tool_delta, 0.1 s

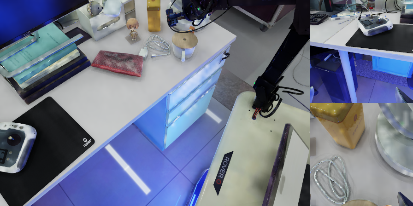R 96 583 753, -35 74 58, 90 9 43, 87. L -98 603 16, -90 19 40, 42 8 90, 87. Camera 724, 0 85 53, 100 0 0

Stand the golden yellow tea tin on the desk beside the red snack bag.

R532457522485511502501 L500500500
